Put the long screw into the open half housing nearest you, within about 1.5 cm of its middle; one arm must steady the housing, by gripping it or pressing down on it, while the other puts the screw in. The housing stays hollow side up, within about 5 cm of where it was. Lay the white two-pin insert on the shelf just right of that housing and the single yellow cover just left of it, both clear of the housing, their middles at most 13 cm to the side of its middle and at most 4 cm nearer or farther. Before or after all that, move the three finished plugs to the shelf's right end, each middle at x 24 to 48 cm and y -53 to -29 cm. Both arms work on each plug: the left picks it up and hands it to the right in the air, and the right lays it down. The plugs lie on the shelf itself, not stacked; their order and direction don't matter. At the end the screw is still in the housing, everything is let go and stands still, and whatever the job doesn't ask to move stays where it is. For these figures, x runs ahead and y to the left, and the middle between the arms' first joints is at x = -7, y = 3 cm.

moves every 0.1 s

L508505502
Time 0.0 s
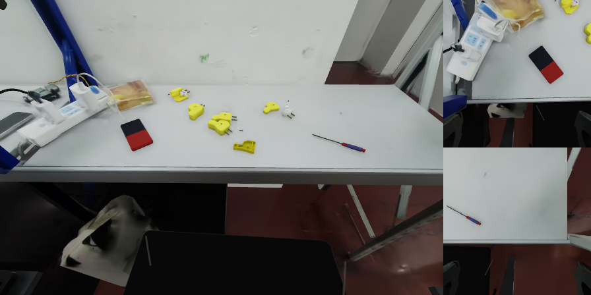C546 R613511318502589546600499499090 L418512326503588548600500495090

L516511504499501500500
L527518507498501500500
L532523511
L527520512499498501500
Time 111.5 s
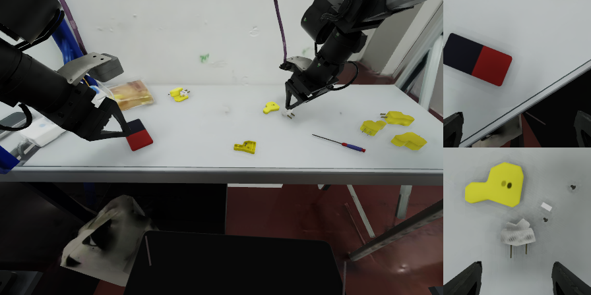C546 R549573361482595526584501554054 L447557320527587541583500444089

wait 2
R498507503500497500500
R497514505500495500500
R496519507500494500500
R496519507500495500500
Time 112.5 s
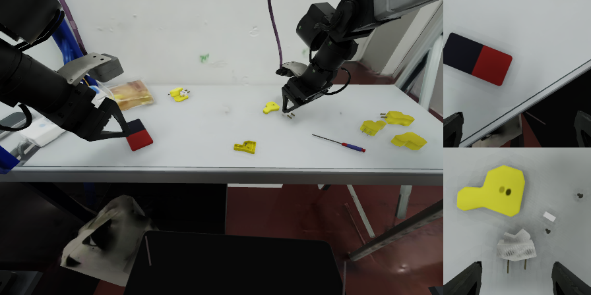C546 R548577363482595526583500556054 L447557320527587541583500444089

R494519504
R495519503
R495520503
R496517502
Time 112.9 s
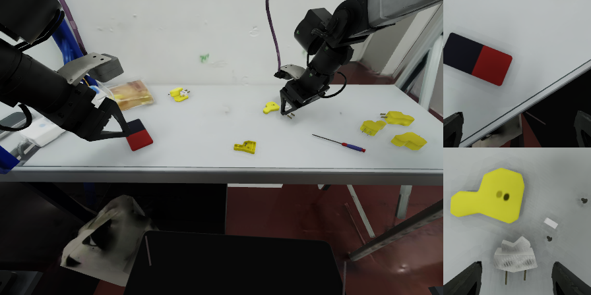C546 R548580364482595527583500556054 L447557320527587541583500444089

R496514501
R497511501
R497511501
R498510500
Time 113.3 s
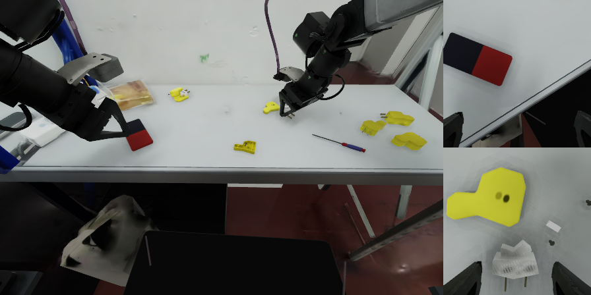C546 R548581365482595527582500557054 L447557320527587541583500444089

R497508500
R497506500
R498507500
R498507500
R498507500
R498507500
R498507500
R498506499
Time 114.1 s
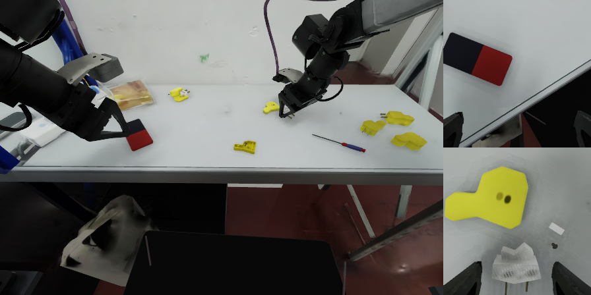C546 R547583365481595526582500558054 L447557320527587541583500444089

R499503500
hold
hold
hold
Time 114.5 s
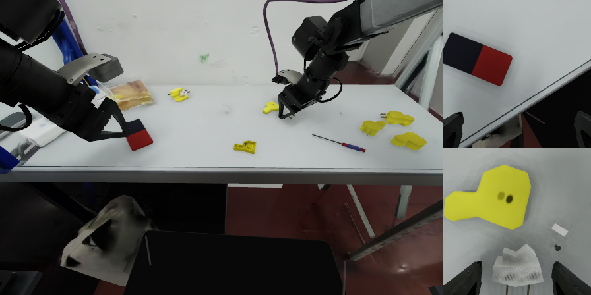C546 R547583365481595526581501558054 L447557320527587541583500444089

R499500500500500500470
R499500500500500500470
R500500500500500500484
R500500500500500500491
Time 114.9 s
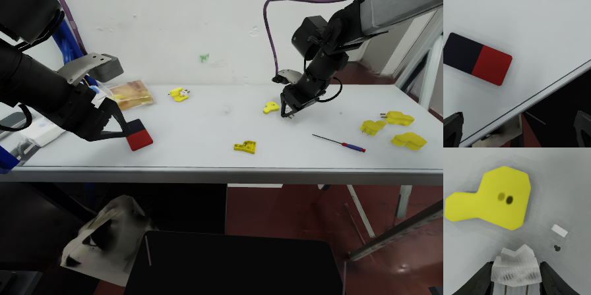C546 R547583365481595526581501558034 L447557320527587541583500444089

R500500500500500500491
R500500500500500500491
R502482498
R503465496
R498452482
R492443469
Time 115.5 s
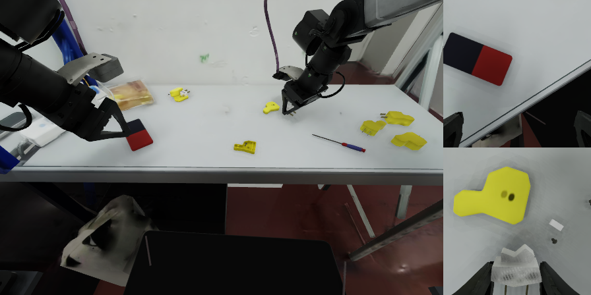C546 R547578363481595525581501559034 L447557320527587541583500444089

R487451459
R482469452
R484490451498502498490
R487502454498504498490
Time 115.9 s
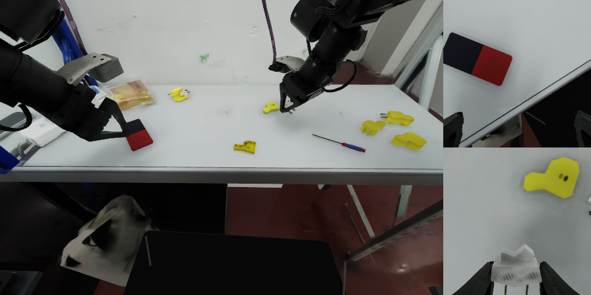C546 R540570349479595523578502562034 L447557320527587541583500444089

R487501459500505499490
R487496463503505500490
R484495467505505501490
R484498470505506502490
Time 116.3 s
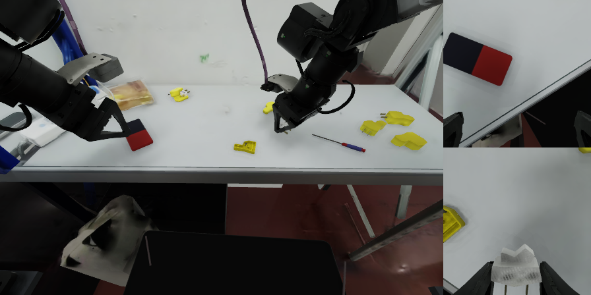C546 R535573337481596521578502562034 L447557320527587541583500444089

R486501472504506502490
R492499481504506502490
R496501490505506501490
R499502497505505502490
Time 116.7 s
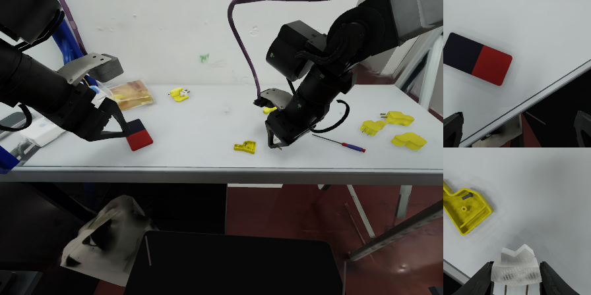C546 R530578328481596521579502561034 L447557320527587541583500444089

R500504498505505501490
R501505497504504501490
R500505497503503501490
R501506497503503500490
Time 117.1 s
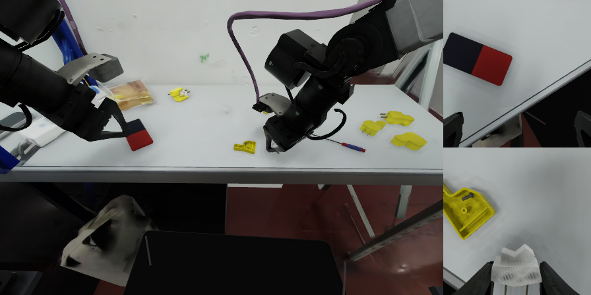C546 R529580328480595524580502560034 L447557320527587541583500444089

R502506497502503500490
R503508496502503499490
R503510495501503499490
R504510496501503498490
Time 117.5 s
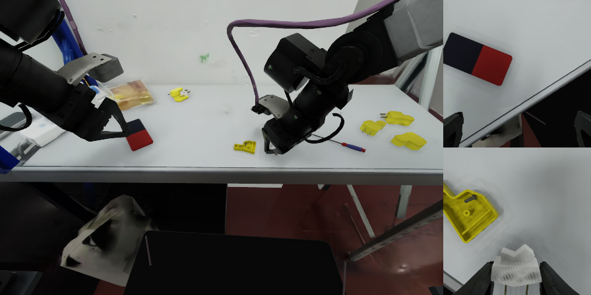C546 R528581327479594525580502560034 L447557320527587541583500444089

R505508496500503498490
R506507497500503498490
R506505497500503498490
R506505496500503498490
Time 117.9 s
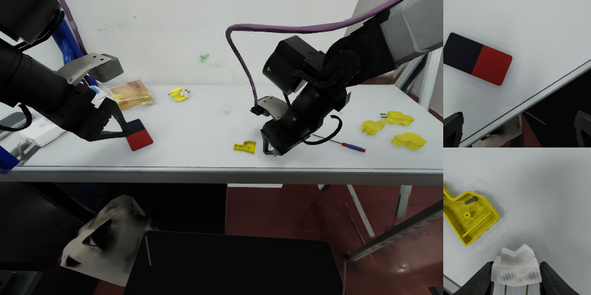C546 R528582327479594525580502560034 L447557320527587541583500444089

R507505496500503498490
R507505496500502498490
R507505496500502497490
R507505496500502498490
R507505496500502498490
R507505496500502497490
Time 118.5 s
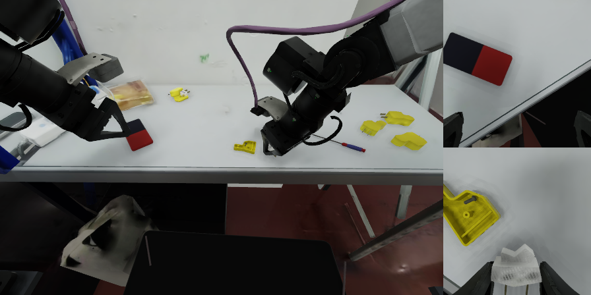C546 R528582327479594525580502560034 L447557320527587541583500444089

R507504496500502497490
R507504496500502497490
R507504496500502498490
R506508496500502498490
R506512496500502498490
R506513496500502497490
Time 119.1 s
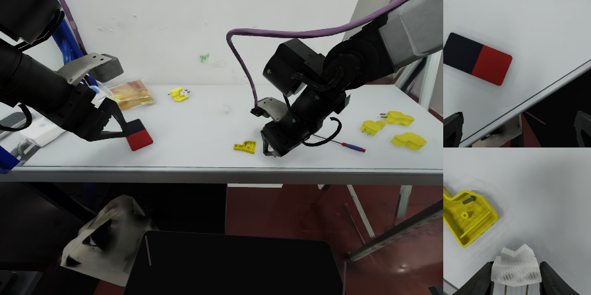C546 R528583327479594526580502560034 L447557320527587541583500444089

R507512496500502497490
R507511496499502497524
R508511495499502497524
R508511494499502497517
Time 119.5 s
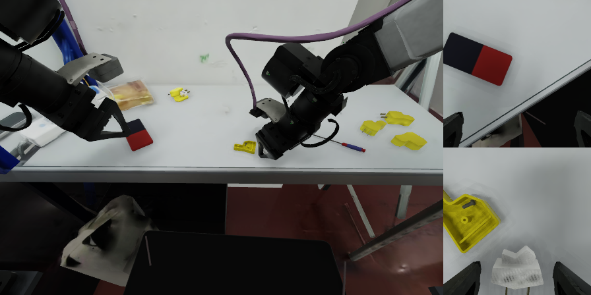C546 R527583328478594527580502560056 L447557320527587541583500444089

R509509494499502497500
R509509494498502497500
R510509493498502496500
R511491491498502496500
R513473489498502497500
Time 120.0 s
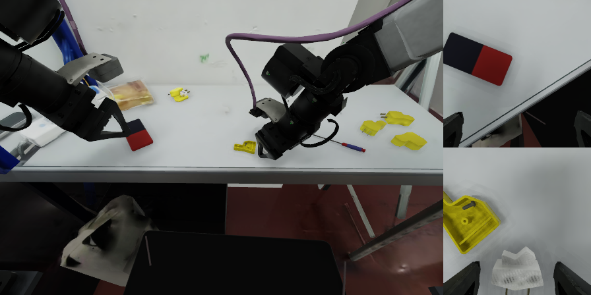C546 R528583327479594526580501560057 L447557320527587541583500444089

R516458500498504497500
R517442514500505498500
R514448530502505500508
R520464536500506499508
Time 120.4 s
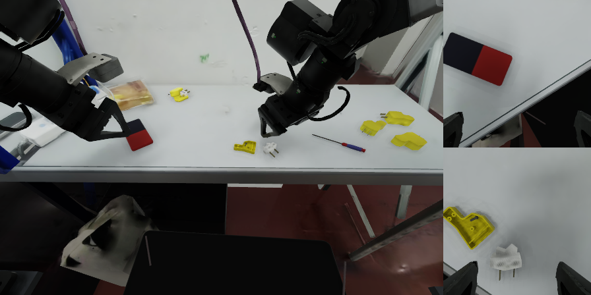C546 R529569334479593529582501557062 L447557320527587541583500444089

R522482529498505497500
R519495529497504496507
R517503528496503495507
R515504528496503496500
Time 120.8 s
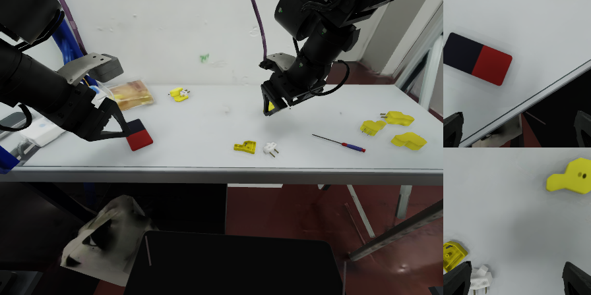C546 R533566347481594530585500552071 L447557320527587541583500444089

R515504531497504497506
R513504531497504498506
R512506529497503498500
R511506518497502497500
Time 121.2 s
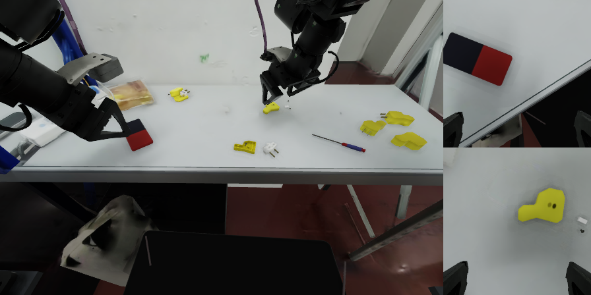C546 R535567359483594530587500549076 L447557320527587541583500444089

R509509511497502497500
R507510508497502498500
R506511509498502498500
R507511509498502498500
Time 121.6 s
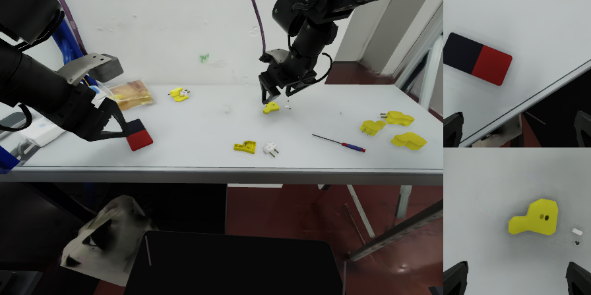C546 R535570363484594529588500547076 L447557320527587541583500444089

R507508508498502498500
R506506507
R506505506
R507506505498502499500
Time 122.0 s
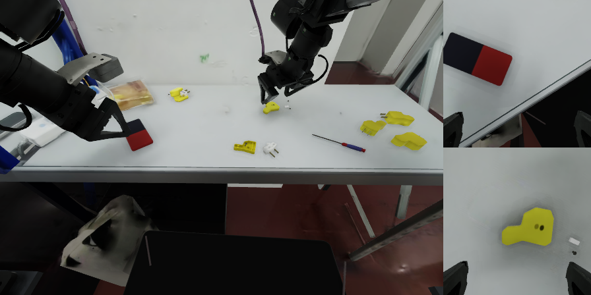C546 R535571366484594529588500547076 L447557320527587541583500444089

R507507505498502499500
R506506503
R506504501
R505502499
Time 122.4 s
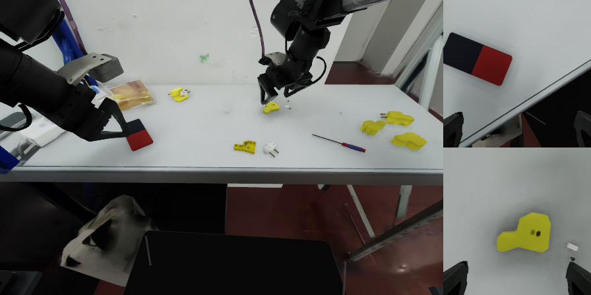C546 R536573368484594529589501546076 L447557320527587541583500444089

R505501498
R505502498
R505502498
R505502498
R505502498
R505502498
R505502498
R505501498
R504501499
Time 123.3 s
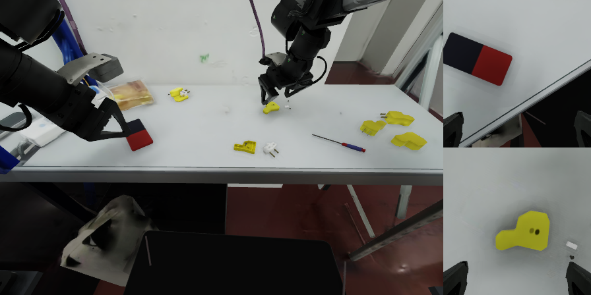C546 R536573368485595528589501546076 L447557320527587541583500444089

R503501499
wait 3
R500508502
R499514504
R498518506
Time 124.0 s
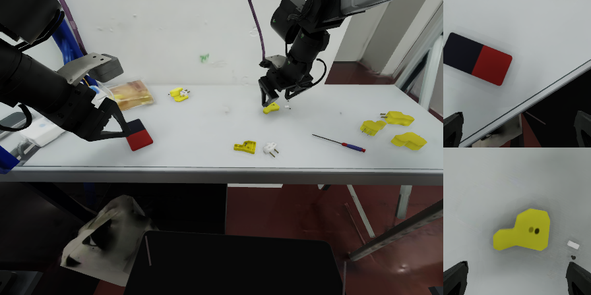C546 R537575367486595527589501546076 L447557320527587541583500444089

R497513506
R496508508
R496503510504500501500
R495504510504500501500
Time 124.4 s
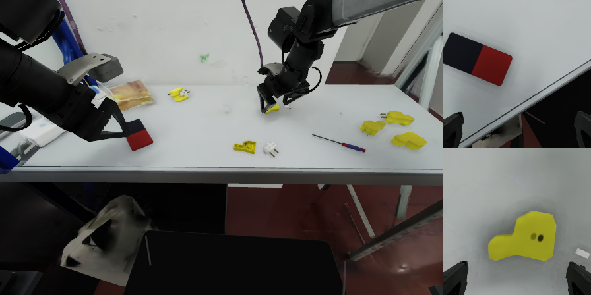C546 R536579368486596526589501546076 L447557320527587541583500444089

R496506509
R496507508
R496507508
R496504508
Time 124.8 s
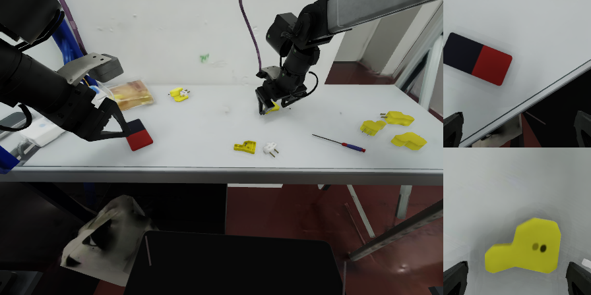C546 R536582369486596526589501546076 L447557320527587541583500444089

R497501507
R497499506
R497498505
R497498505
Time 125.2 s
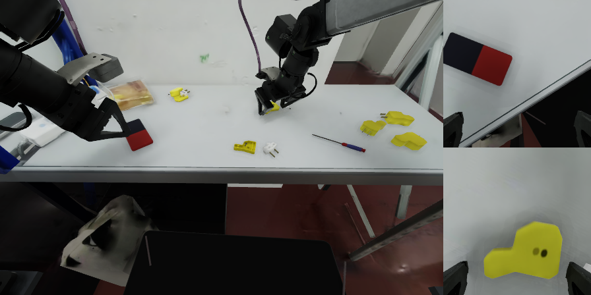C546 R536583369486595527589501546076 L447557320527587541583500444089

R498498504
R498498504
R498498504
R498498504
R498498504
R498498504
R498498504
R498498503
R498499503
R498499503
R498498503
R498499503
R498499503
R498499503
R498499503
R498499503
R498499503
R499499502
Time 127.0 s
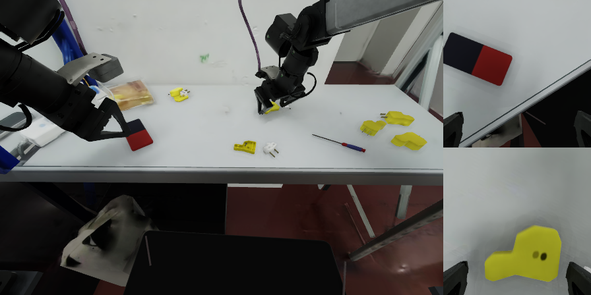C546 R535583370485595528589501546076 L447557320527587541583500444089

hold
hold
R499500501500500500469
R499500501500500500469
R499500501500500500484
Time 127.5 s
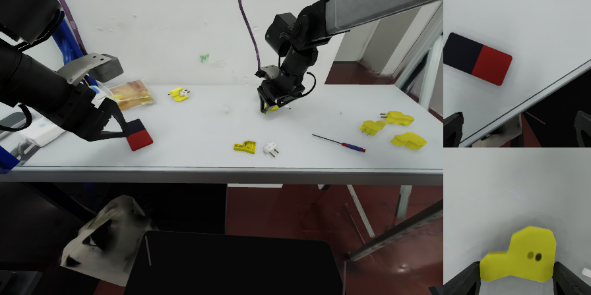C546 R535582370485595528589501546055 L447557320527587541583500444089

R500500500500500500492
R500500500500500500492
R500500500500500500492
R501483497
R502465495
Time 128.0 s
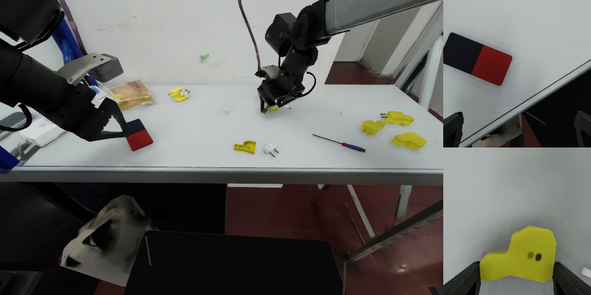C546 R535582370485595527589501546055 L447557320527587541583500444089

R492453485
R480443476
R471449470
R462458467
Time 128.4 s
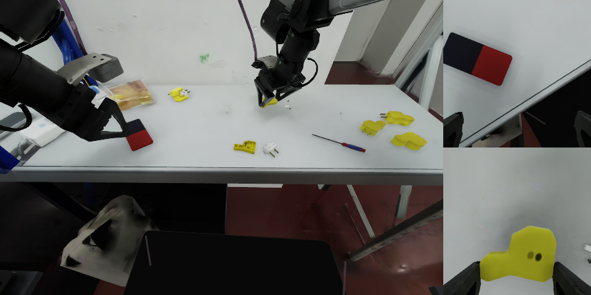C546 R532574366486595526589500546055 L447557320527587541583500444089

R466471469
R470481471501503500490
R472483473502504500490
R474483476502504501490
